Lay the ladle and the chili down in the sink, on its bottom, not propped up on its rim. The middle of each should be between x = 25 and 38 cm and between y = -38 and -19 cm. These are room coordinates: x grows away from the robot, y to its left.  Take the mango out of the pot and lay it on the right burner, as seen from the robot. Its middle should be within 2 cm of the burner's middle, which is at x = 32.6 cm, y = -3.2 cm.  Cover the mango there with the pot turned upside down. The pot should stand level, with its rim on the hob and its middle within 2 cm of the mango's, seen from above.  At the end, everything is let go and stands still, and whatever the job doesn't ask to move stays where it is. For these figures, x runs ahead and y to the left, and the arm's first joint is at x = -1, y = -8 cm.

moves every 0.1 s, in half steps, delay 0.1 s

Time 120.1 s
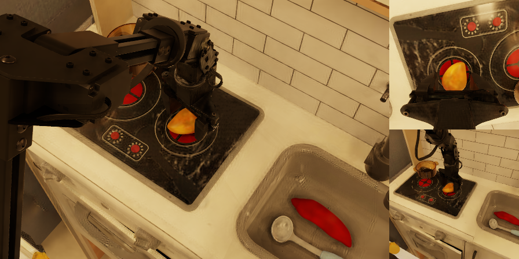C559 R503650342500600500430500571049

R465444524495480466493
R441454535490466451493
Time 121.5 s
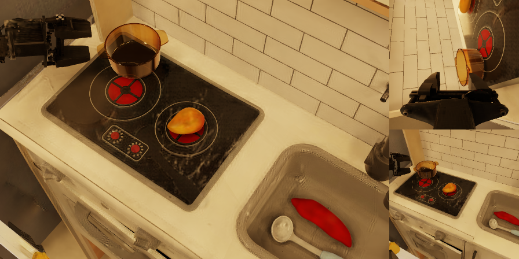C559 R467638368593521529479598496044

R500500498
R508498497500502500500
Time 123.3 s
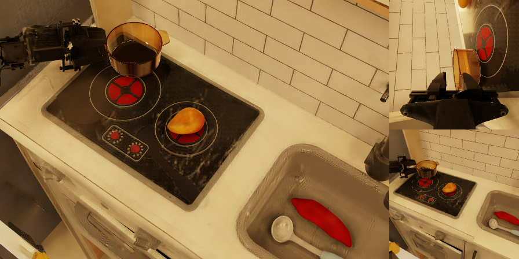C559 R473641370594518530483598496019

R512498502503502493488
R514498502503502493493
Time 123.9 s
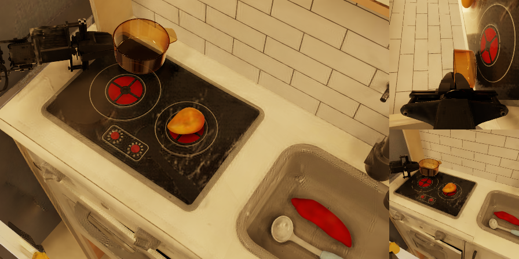C559 R475641370594514530486599497002

R508484501499500504500
R509476495495502505499
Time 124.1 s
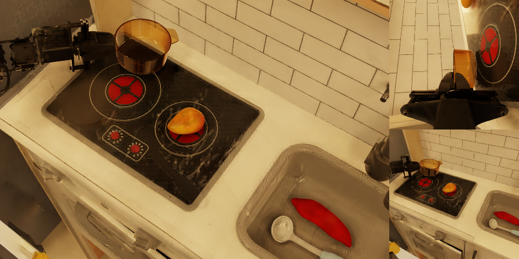C559 R476641371594515530485599497002

R512466496495502505499
R510462498497502507499
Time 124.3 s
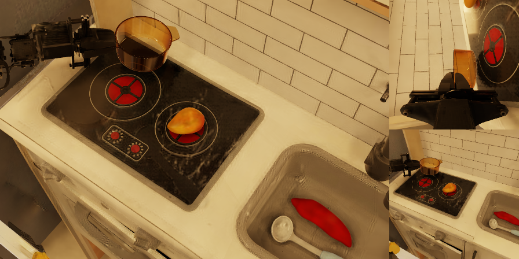C559 R476638370594517530484599496002

R508474501
R504488501
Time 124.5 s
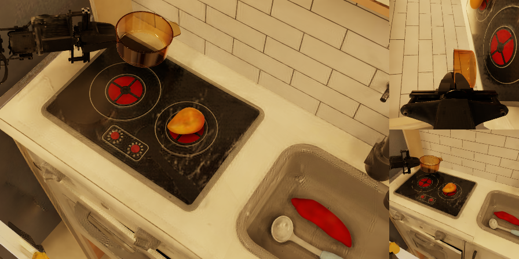C559 R476636370594518529482598496002

R500496502500500500499
R496500503500498498499
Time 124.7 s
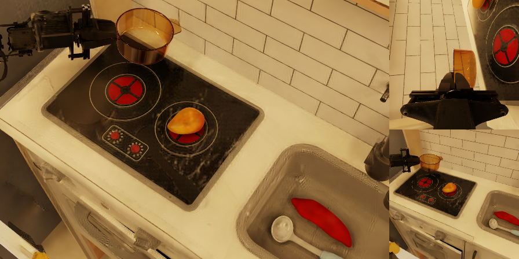C559 R477635370594519529482598496002

R496500501
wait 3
R507496491479496497499
R515492481457492495499
R520484473434484492499
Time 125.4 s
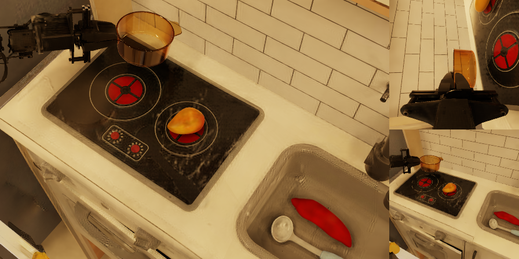C559 R477635369593520530485597480002

R521478466424480492499
R524476462419480488499
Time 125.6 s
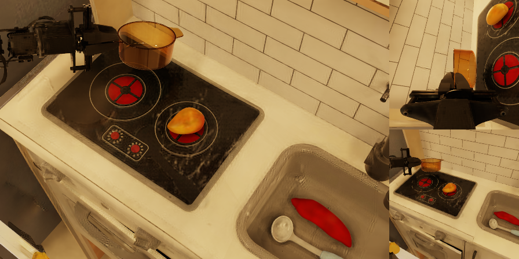C559 R478634367592524531490590458002

R526476462419480486499
R525482464420478482499
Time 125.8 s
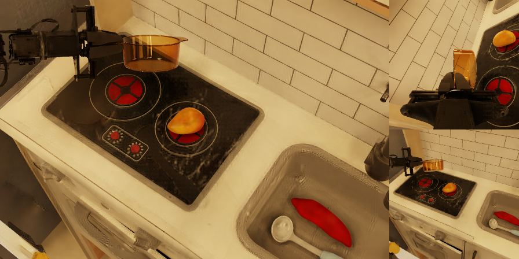C559 R480632362591530530502568426002

R525486466420474478499
R525492466419472476499
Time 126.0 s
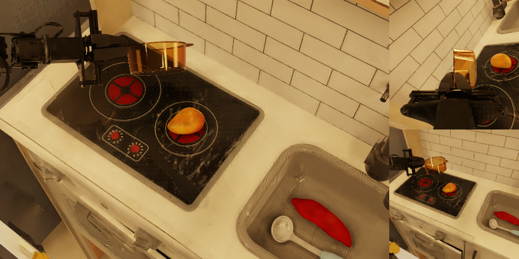C559 R482632359591531528514542410002

R524494462421472476499
R524496462421472476499
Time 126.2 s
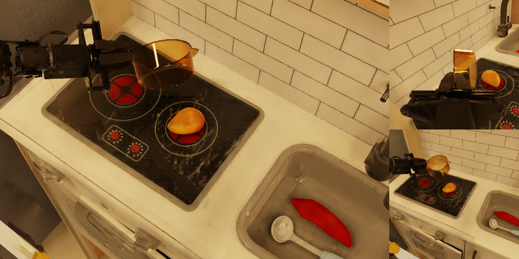C559 R484631355590532529526512404002

R524496462419474474499
R523500464419472476499
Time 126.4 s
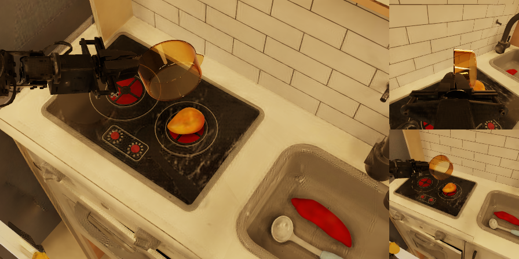C559 R486631351591532528535480409002

R523504464421472476499
R521508468422470478499
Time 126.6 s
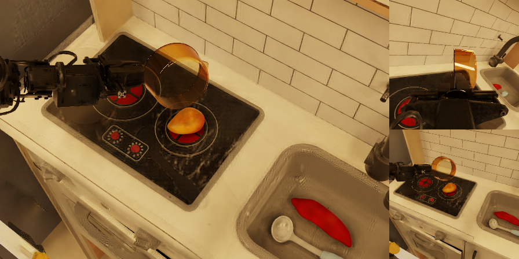C559 R488632348590532529542452423002

R520510471420470480499
R520512471420470480499
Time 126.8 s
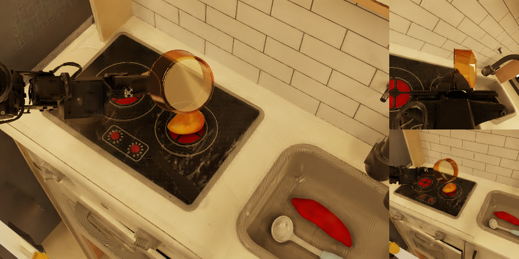C559 R490634345589534529545428447002

R520514471420470480499
R520524471426474481499
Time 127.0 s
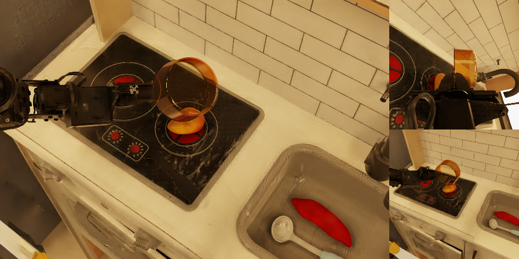C559 R491635343589535529544416468002

R518532473433478484499
R512542484458486490499
